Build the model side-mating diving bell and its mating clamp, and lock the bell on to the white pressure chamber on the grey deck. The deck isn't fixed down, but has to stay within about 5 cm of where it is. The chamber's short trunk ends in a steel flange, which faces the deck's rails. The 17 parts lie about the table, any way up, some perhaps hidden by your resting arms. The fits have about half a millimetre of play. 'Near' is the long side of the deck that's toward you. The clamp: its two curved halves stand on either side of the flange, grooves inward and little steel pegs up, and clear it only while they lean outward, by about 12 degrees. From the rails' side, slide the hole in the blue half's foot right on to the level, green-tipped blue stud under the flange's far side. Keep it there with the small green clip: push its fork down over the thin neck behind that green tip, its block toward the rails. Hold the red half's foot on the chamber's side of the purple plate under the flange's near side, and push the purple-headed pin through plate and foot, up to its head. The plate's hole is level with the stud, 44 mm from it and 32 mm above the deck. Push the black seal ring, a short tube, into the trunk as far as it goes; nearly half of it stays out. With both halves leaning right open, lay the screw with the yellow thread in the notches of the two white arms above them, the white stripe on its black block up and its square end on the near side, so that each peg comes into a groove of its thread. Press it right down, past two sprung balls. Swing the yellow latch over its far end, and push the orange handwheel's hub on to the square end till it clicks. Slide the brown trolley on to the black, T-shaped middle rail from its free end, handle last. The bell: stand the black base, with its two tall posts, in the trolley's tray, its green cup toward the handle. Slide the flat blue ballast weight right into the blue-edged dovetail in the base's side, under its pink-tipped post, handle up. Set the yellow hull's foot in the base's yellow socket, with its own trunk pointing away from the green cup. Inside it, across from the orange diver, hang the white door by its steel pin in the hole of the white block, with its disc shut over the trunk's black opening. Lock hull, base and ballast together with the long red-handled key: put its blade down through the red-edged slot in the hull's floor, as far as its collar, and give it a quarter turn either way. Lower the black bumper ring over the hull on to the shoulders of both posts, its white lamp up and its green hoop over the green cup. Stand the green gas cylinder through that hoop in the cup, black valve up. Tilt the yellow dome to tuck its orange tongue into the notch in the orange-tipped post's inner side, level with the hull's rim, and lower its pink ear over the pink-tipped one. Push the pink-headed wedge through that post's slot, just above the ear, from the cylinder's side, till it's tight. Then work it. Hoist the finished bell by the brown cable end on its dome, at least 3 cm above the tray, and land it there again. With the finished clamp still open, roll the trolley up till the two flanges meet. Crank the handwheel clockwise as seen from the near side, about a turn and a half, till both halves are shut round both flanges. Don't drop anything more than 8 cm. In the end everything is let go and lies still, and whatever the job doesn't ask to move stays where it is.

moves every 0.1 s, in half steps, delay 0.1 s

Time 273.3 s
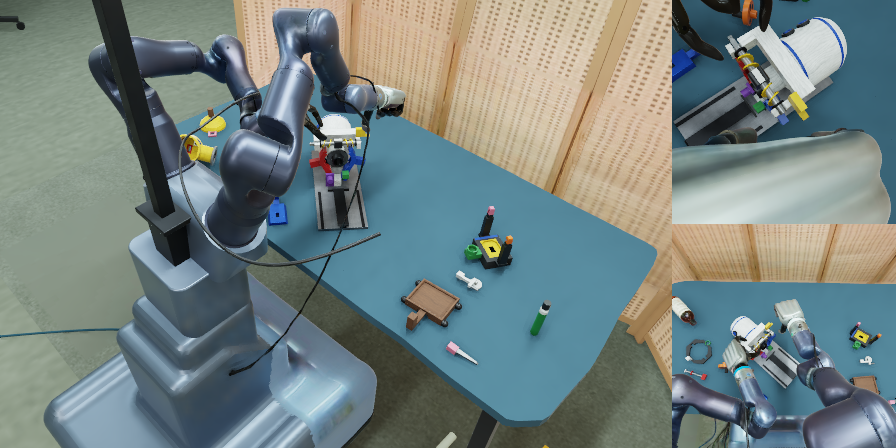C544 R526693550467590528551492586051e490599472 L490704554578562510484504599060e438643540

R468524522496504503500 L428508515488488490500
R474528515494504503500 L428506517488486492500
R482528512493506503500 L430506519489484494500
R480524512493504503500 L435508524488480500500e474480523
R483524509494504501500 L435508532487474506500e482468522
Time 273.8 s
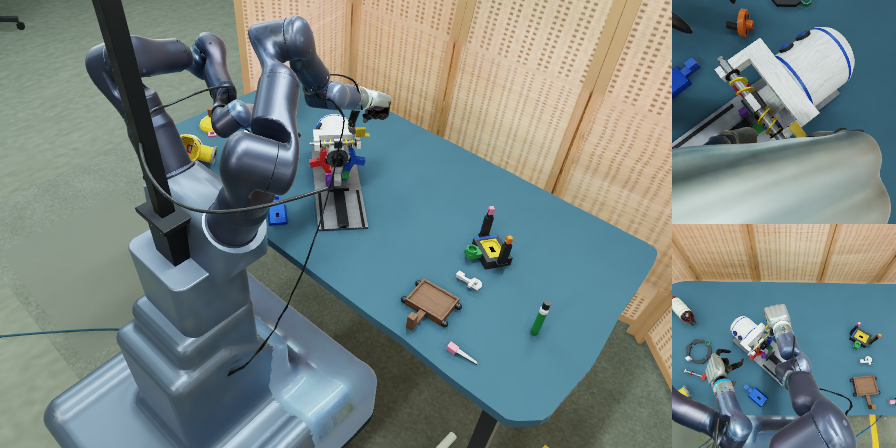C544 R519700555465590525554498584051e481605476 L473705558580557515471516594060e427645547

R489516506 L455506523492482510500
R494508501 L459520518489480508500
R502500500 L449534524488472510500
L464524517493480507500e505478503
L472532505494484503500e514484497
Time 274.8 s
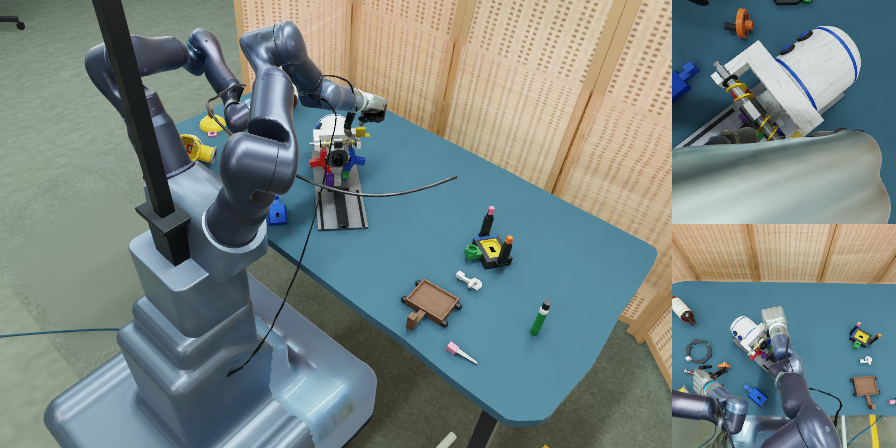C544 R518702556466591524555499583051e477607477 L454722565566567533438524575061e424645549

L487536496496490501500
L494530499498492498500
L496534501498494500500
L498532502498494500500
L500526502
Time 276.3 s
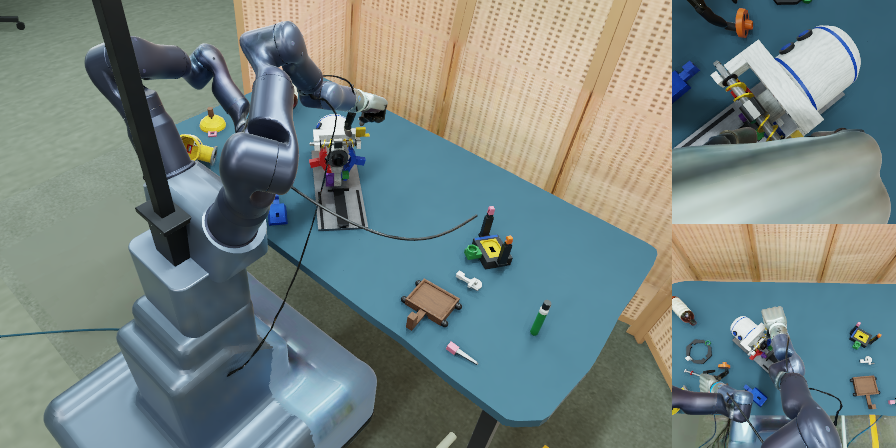C544 R518702555466591524555499583051e477607477 L453737566563568538431526568061e426651545

hold
L509510502
L513518506
L513516506
L509512504
L509508504
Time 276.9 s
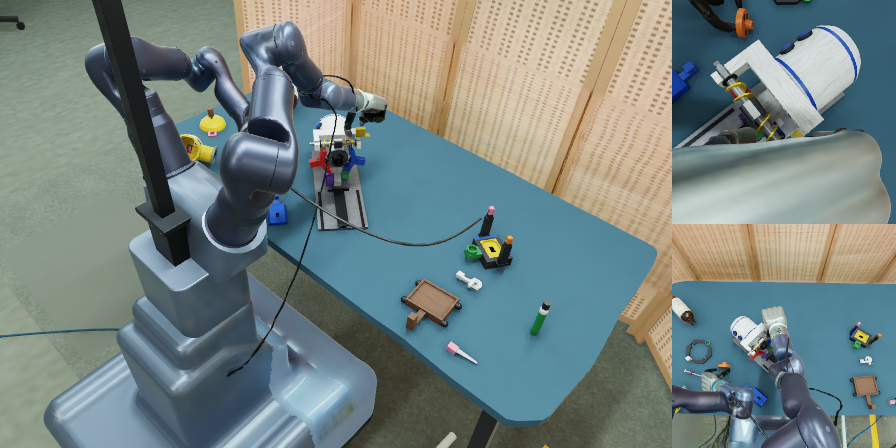C544 R518702555466591524555499583051e477607477 L455740568563568537431526568061e427653543

L509508502
L509508502
L507508503
L507506503
L507506503
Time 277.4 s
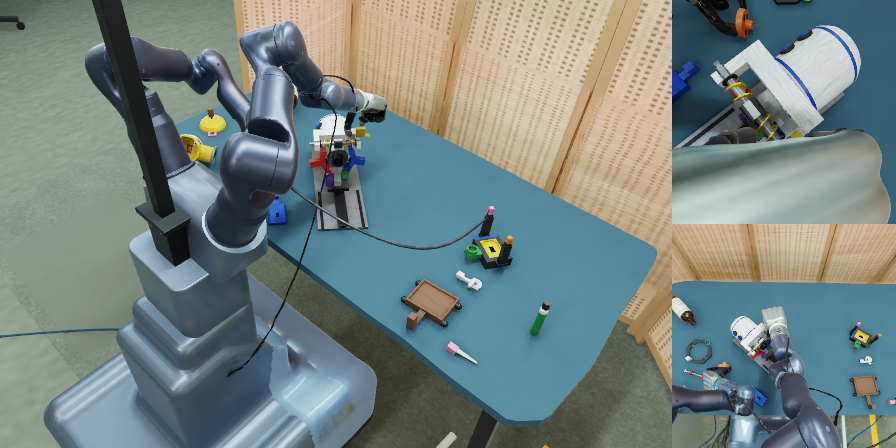C544 R518702555466591524555499583051e477607477 L457741569563568537431526568061e428653542

L509508502
L506504501500498498460
L502502500500498498460
L500500500500500500460
L500500500500500500460
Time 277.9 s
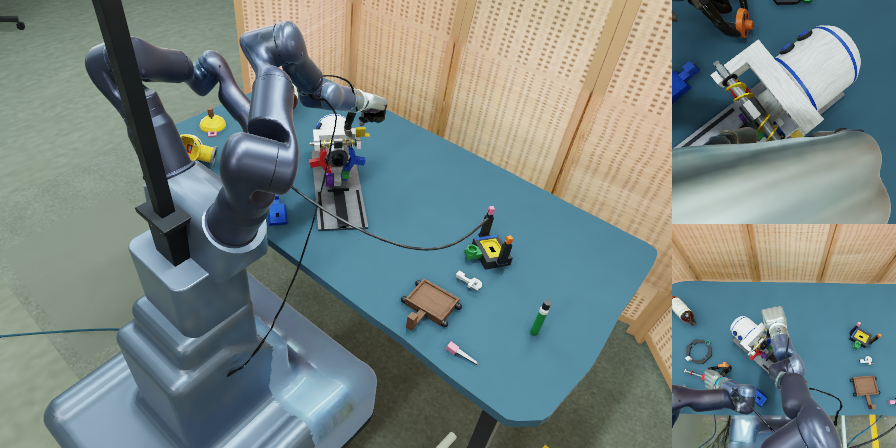C544 R518702555466591524555499583051e477607477 L458742569563568538431526568053e429654542

L500500500500500500460
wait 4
R500506502498500502500
R501512504
R498510502
R496514499
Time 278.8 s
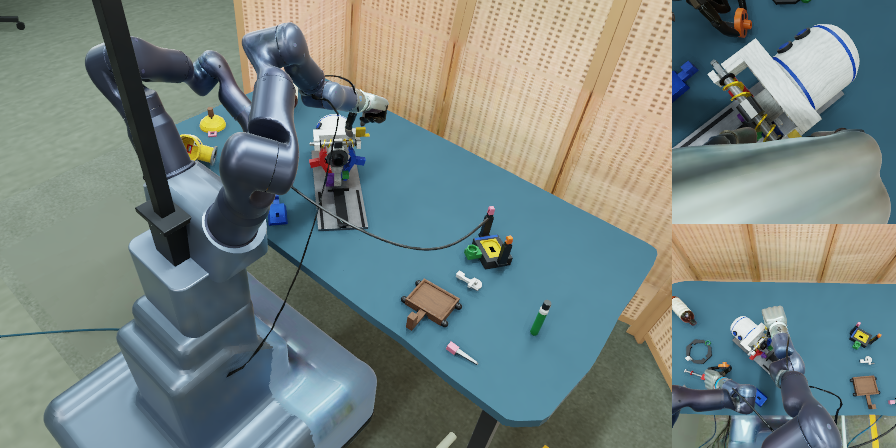C544 R518703556465591523555500583051e478608477 L458742569563568538431526568053e429654542

R496514501
R498510500
R504504497
R507504495
R506504491
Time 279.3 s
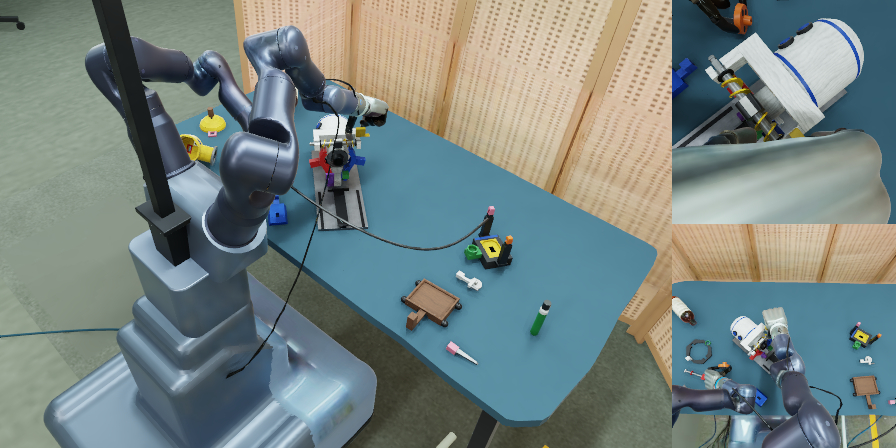C544 R519705555465591523555500583051e479609478 L458742569563568538431526568053e429654542

R506502489
R504500487
R504500487
R499500486
R499502486
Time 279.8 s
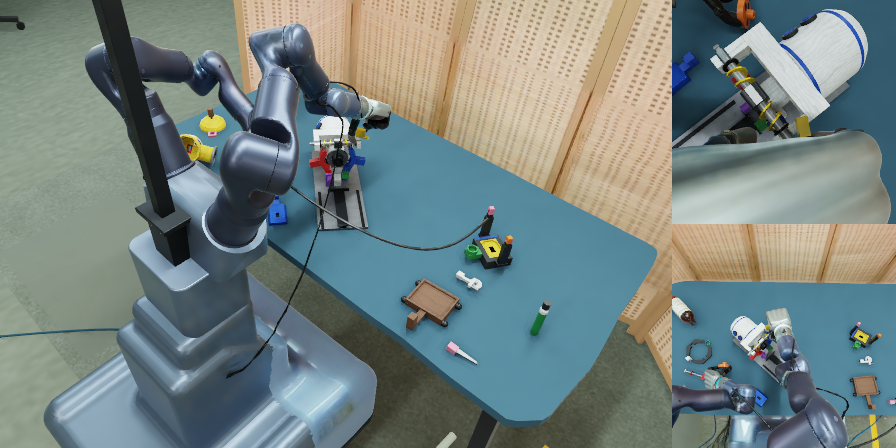C544 R521705552465591523556500583052e481608477 L458742569563568538431526568053e429654542

R495502487
R494500487
R492500487
R488498492
R489498494
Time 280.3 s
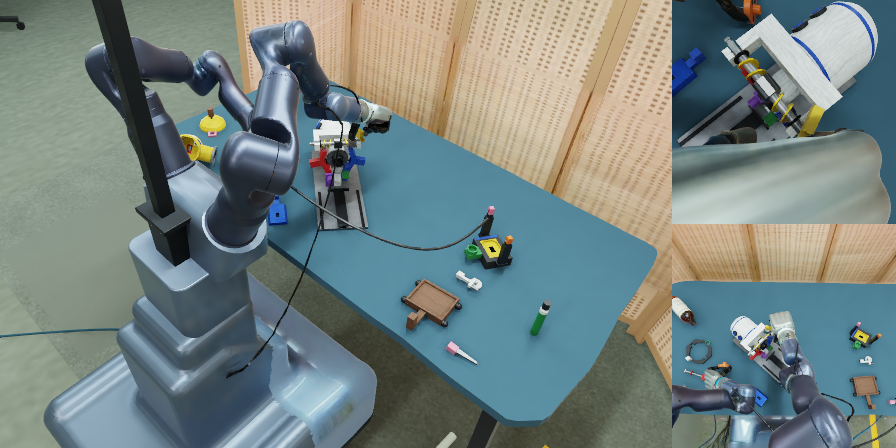C544 R520705548465591523556500583052e482606476 L458742569563568538431526568053e429654542

R489500496
R489500498
R487500498
R490500500
R492500501
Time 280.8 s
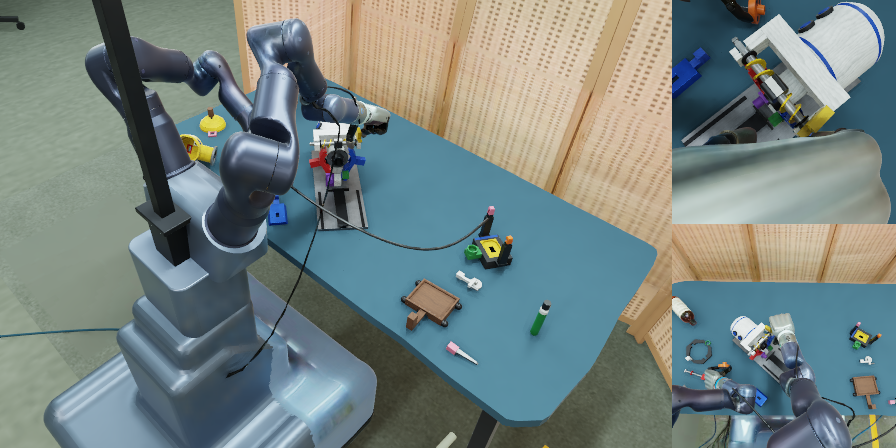C544 R519705547465591523556500583052e481605476 L458742569563568538431526568053e429654542

R494498503
R494498503
R494500503
R494500503
R496500503
hold
hold
R500500500
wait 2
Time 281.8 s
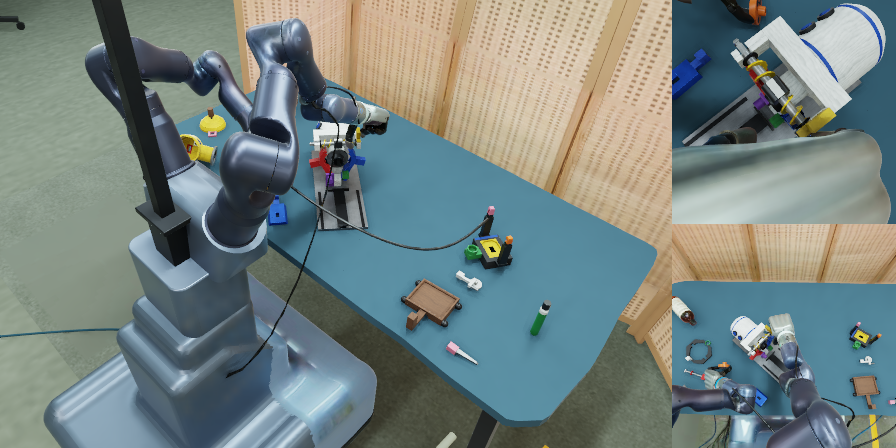C544 R518705547465591523556500583052e480605476 L458742569563568538431526568053e429654542

hold
L500476500
L500452500
L506444497489510498490
L510448490479520494490
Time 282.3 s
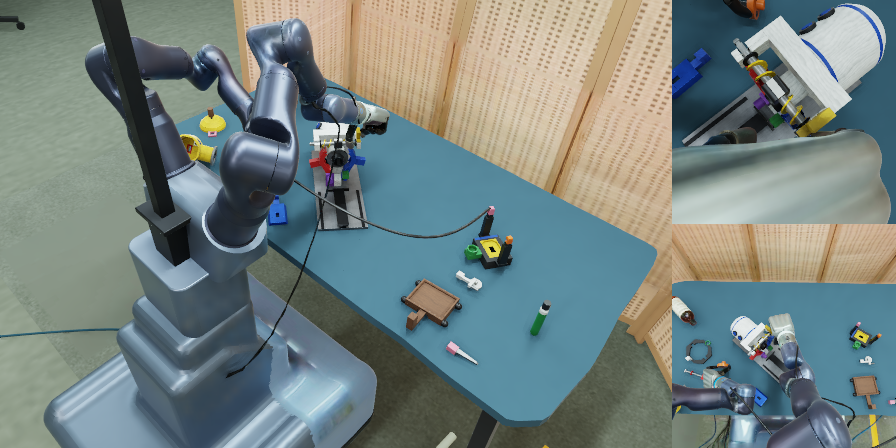C544 R518705547465591523555500583052e481605476 L459735568564569533434529569053e426648546

L513456492476524490490
L514464489474524491490
L516472489473524489490
L519474492473522487490
L519476492472522489490
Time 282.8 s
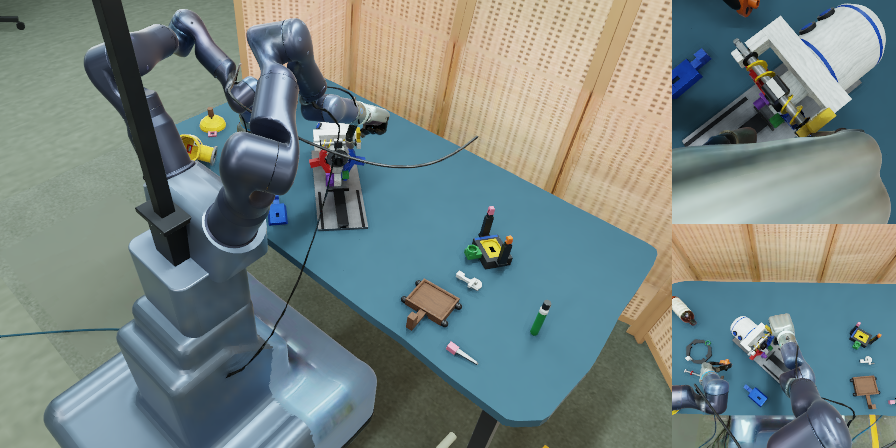C544 R518705547465591523556500583052e481605476 L463727564573568503452548574053e414634555

L523476494471520487490
L522476488473520485490
L519474484473520485490
L516470477471518485490
L515466473471516485490
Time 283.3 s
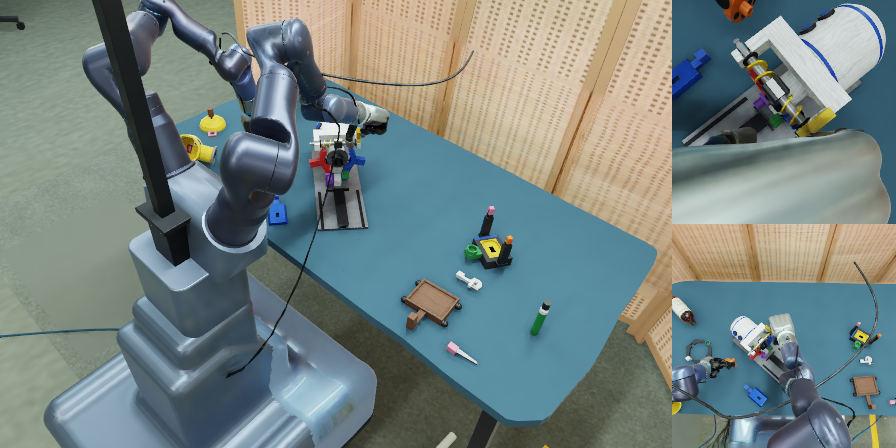C544 R518705547465591523556500583052e481605476 L468721559576555466477572565053e398624557

L516464466472516483490
L516464465472516483490
L520472474479510488490
L524482487486502490490
L522488490491504494490
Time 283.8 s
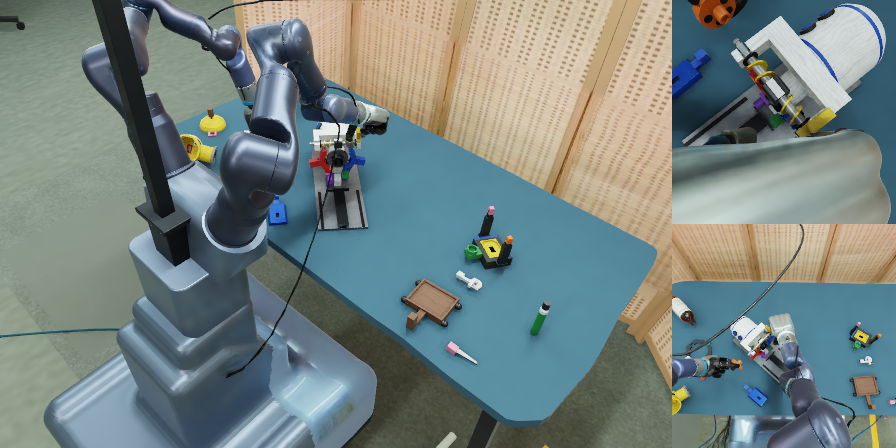C544 R518705547465591523556500583052e481605476 L472714552576538447494585552053e391622557

L515494493493502497490
L514496497
L514498497
L514500499
L514500499
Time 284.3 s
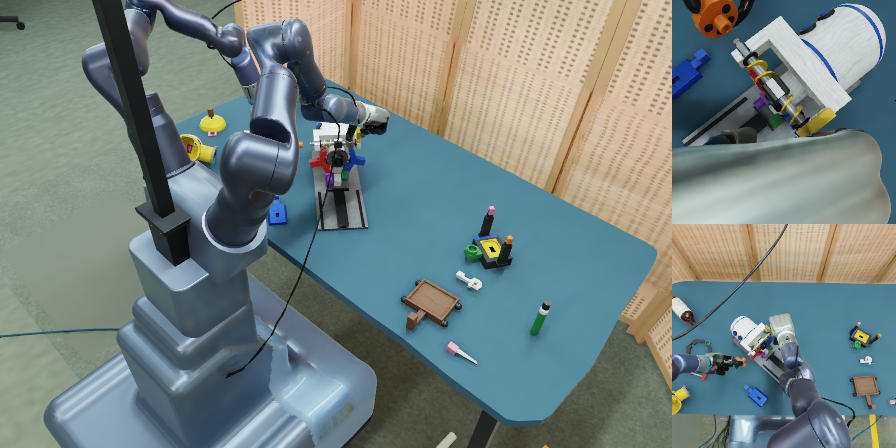C544 R518705547465591523556500583052e481605476 L476713551576536445495587550053e393623557

L514500499
L512500500
L506500499
hold
hold
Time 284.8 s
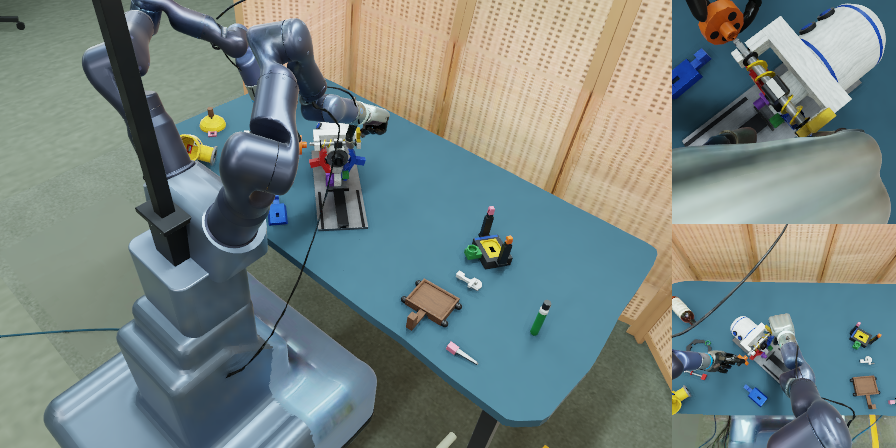C544 R518705547465591523556500583052e481605476 L478713551576536445495587550053e395625557

hold
L502498500487500498490
L504498499475502495490
L505500503468498494490
L506502501469498496490
L504500499481498497490
L502498498494498499490
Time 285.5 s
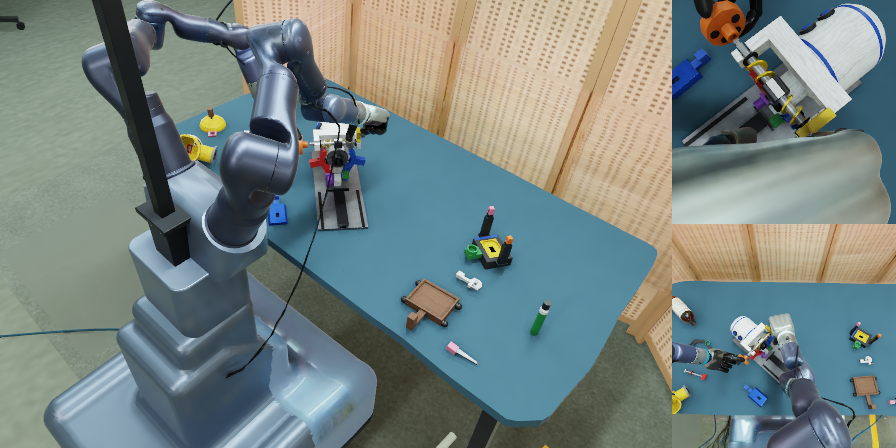C544 R518705547465591523556500583052e481605476 L479713551575521437500595532053e396632557

hold
hold
L500502502
L503502504
L505502503
L506500501
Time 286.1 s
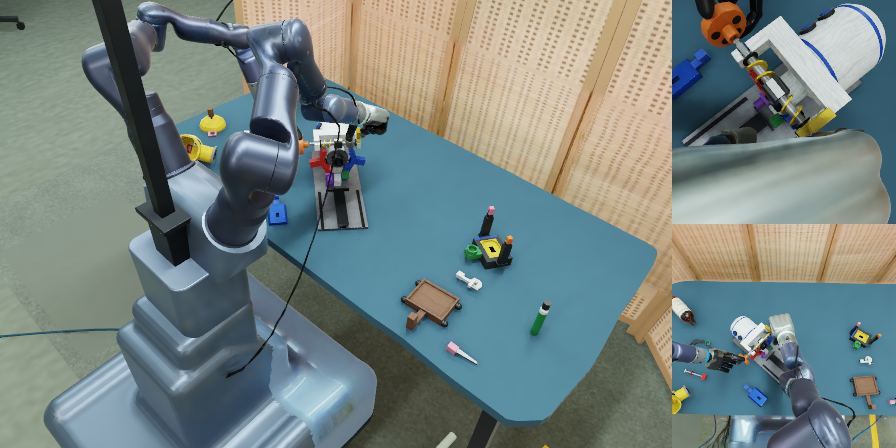C544 R518705547465591523556500583052e481605476 L480713551576520438500595530053e396633557

L506500499
L506500499
L506500501
L506500501
L508500501
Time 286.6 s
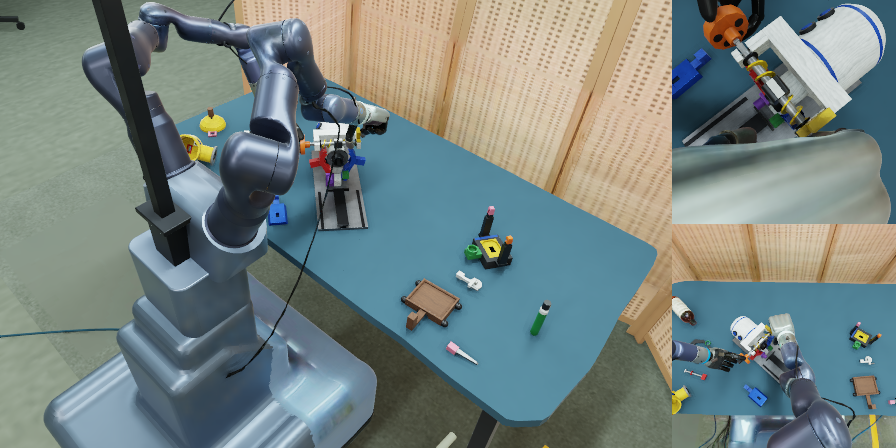C544 R518705547465591523556500583052e481605476 L480713551575520437499595530053e397633557

L500500500
hold
hold
hold
hold
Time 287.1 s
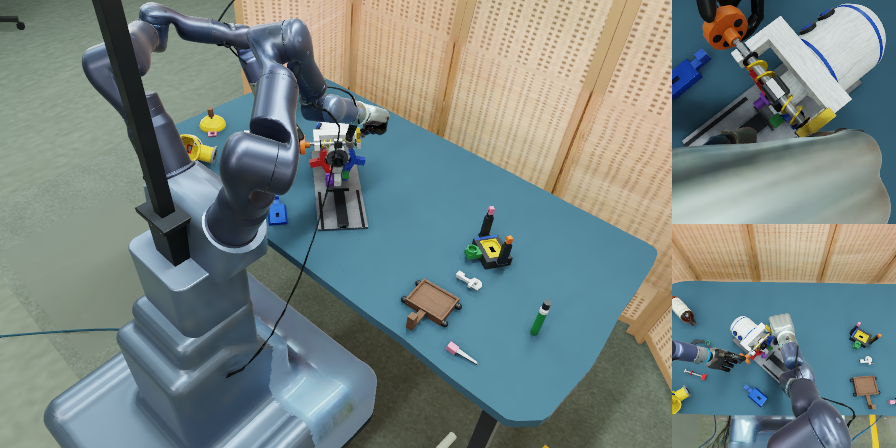C544 R518705547465591523556500583052e481605476 L480713551575520437500595530053e397633557

L502500502
L504500501
L507500503
L509500502
L500500500
L500500500500500500490
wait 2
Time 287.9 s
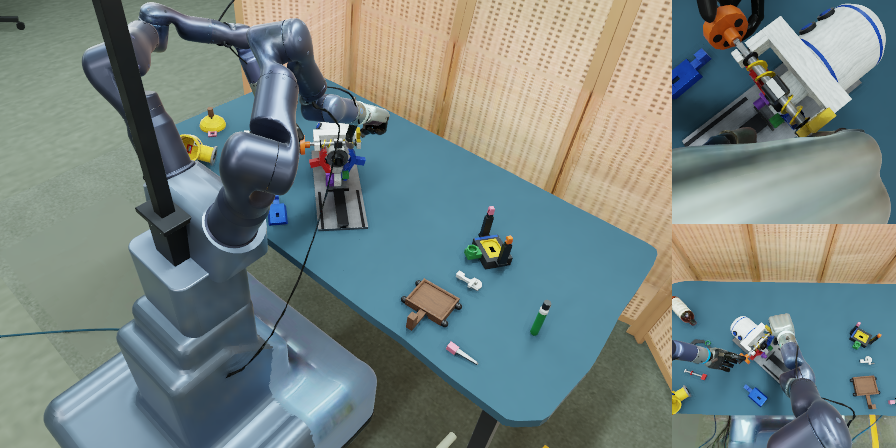C544 R518705547465591523556500583052e481605476 L480713551575521437499595530053e398633557

hold
hold
L504500499
L504500499
L506498499
L508496501
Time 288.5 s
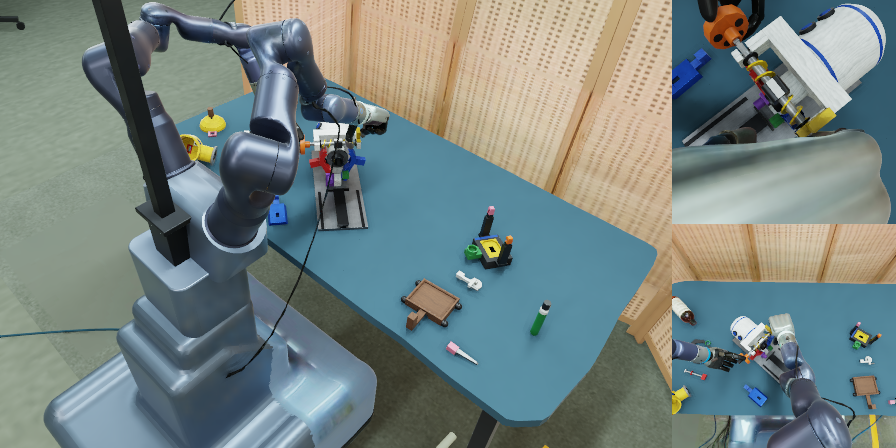C544 R518705547465591523556500583052e481605476 L480713551575521437499595530053e398633557

L510494500
L511492502
L514490501
L514492501
L511496502
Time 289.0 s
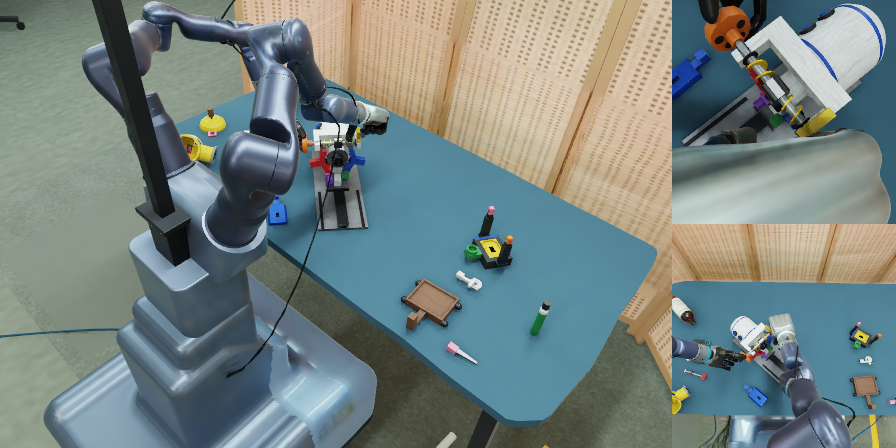C544 R518705547465591523556500583052e481605476 L482712552575521437499595530053e399633557

L507498503
L505498503
L507498503
L507498503
L509498502
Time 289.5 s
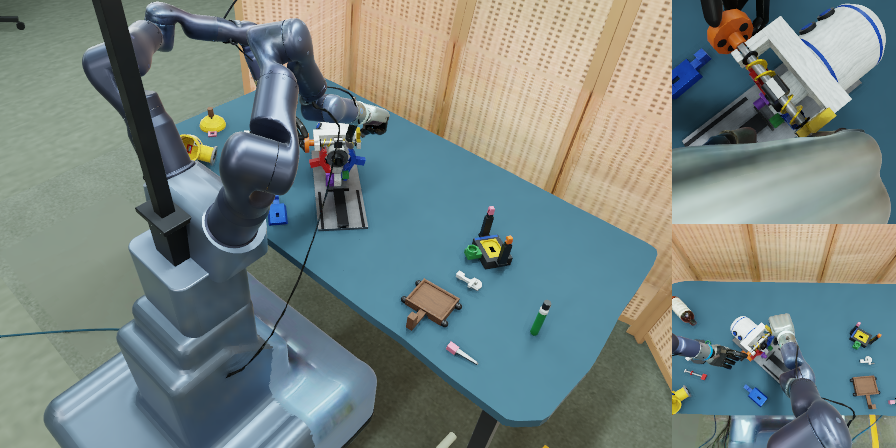C544 R518705547465591523556500583052e481605476 L483712552575521437499595530053e401633557

L511498502
L511496502
L513492504501498496490
L500500500500500500490
hold
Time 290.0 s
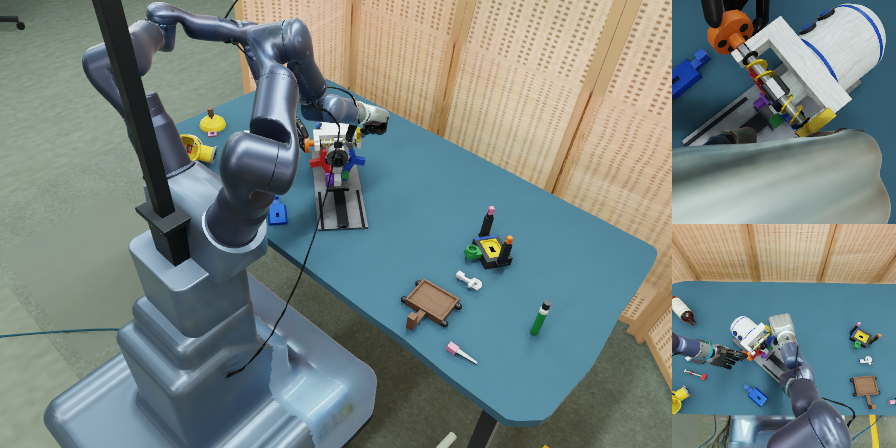C544 R518705547465591523556500583052e481605476 L483712552574522437498595530053e402633557

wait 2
L504500501
L506500501
L506498501
L506498501
L509498502
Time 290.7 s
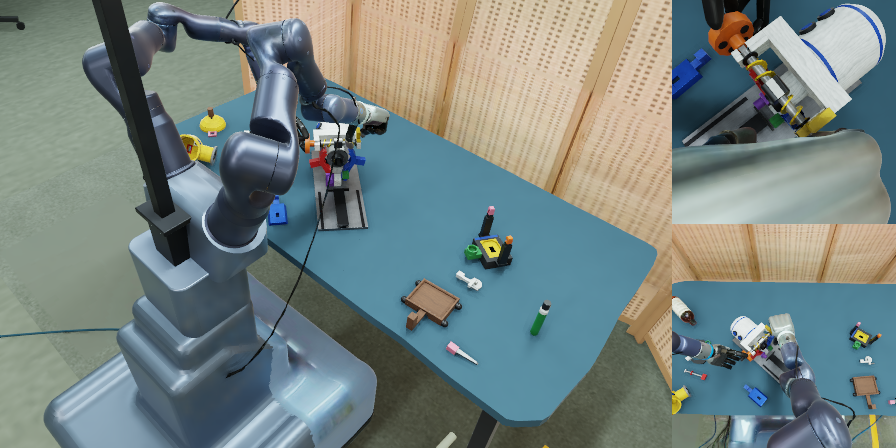C544 R518705547465591523556500583052e481605476 L484712552574522436498595530053e402633557

L511496502
L511496502
L510498500
L510500500
L511500502
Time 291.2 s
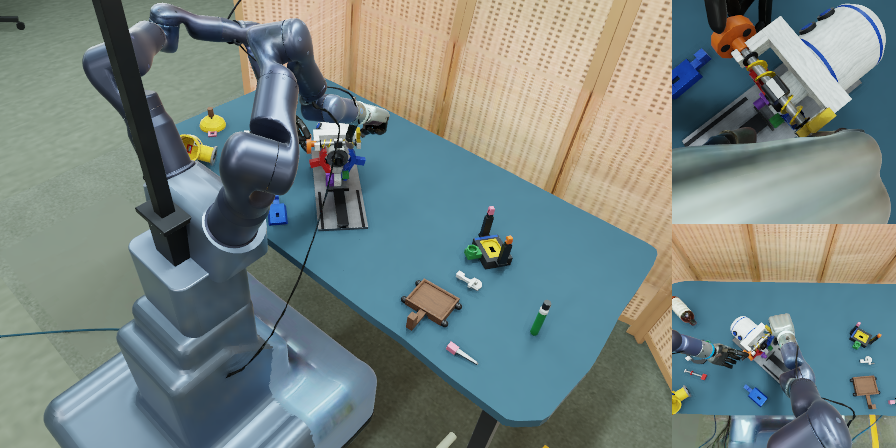C544 R518705547465591523556500583052e481605476 L485712552574522437498595530053e404634557

L506500501
L506498501
L500500500
hold
hold
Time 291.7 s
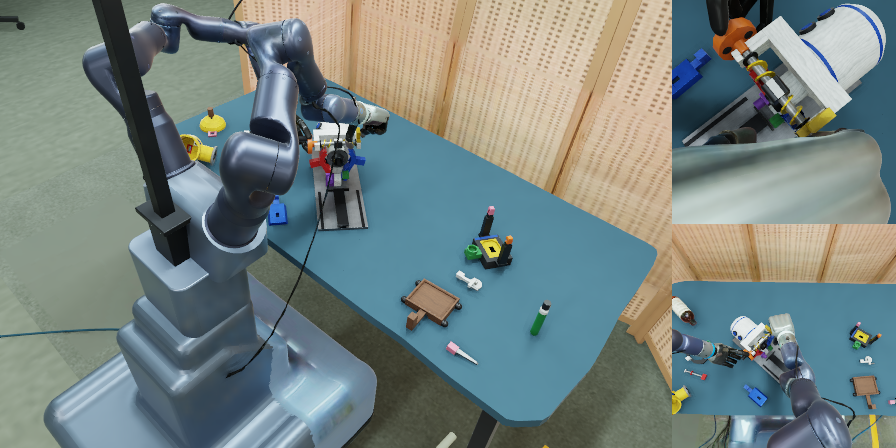C544 R518705547465591523556500583052e481605476 L485713552574521437498595530053e404634557

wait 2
L502498500
L504498499
L504498501
L504498501
L506498501
L508498501
L506498501
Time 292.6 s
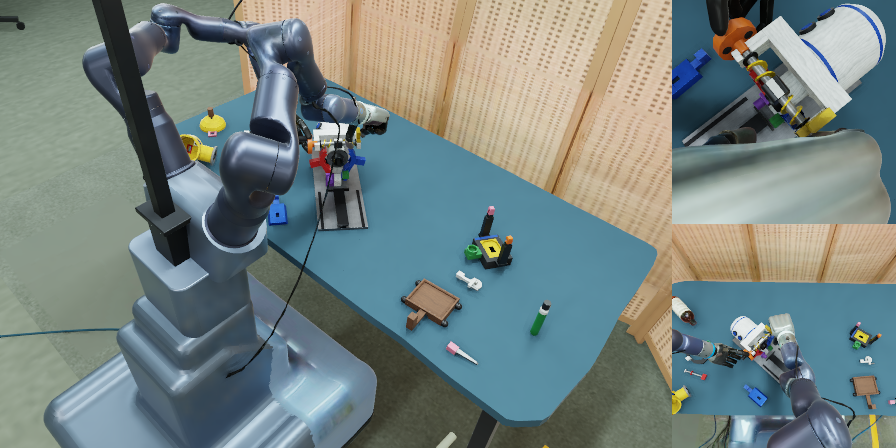C544 R518705547465591523556500583052e481605476 L485713552574522436497595530053e404634557

L500500500
hold
hold
hold
hold
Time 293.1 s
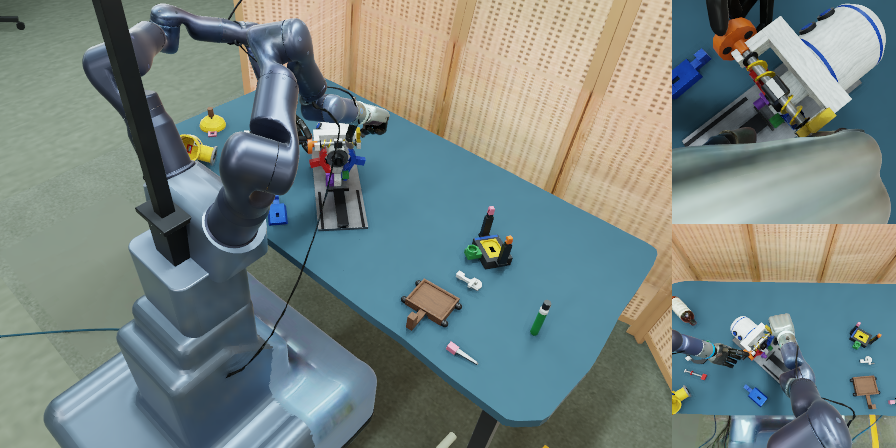C544 R518705547465591523556500583052e481605476 L485713552574521437498595530053e404634557

L500498500500500502523
L500498500500500502523
L500498500500502500518
L498500500500500500506
hold
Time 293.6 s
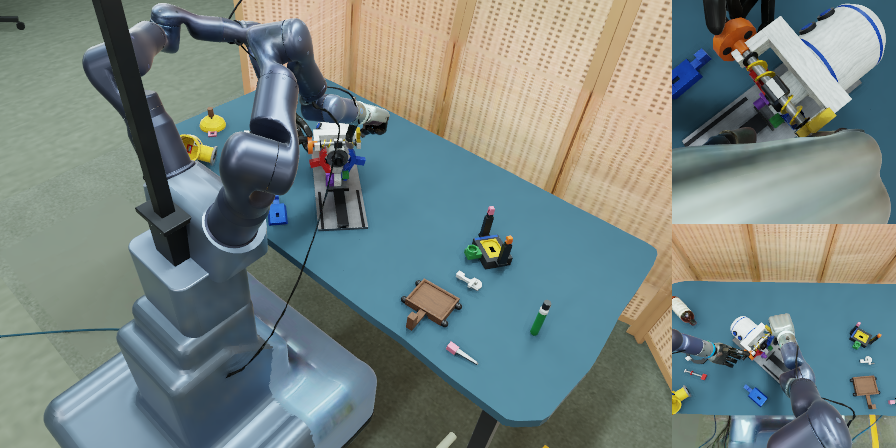C544 R518705547465591523556500583052e481605476 L486712552574522437498595530065e404634557

hold
hold
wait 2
R510478500 L473500499
R519456503 L451500497
R528468474500502500478 L436502508505500503492
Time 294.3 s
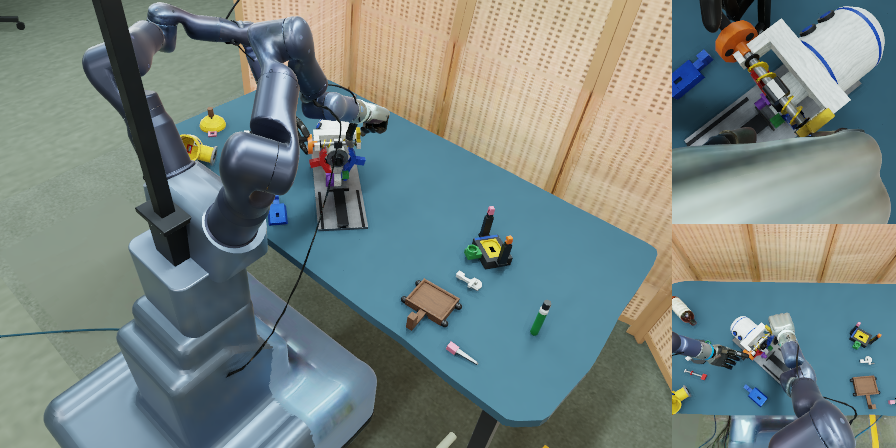C544 R519701548464590524555500583052e483603475 L480712551574522436497595530066e400632557

R529494440500504500478 L436500518511500504492
R529508427498504500492 L439500522513500506500
R526506434 L442502529518500507500
R526510432 L448502538520500509500
R525516428500502500500 L449502544522500510500
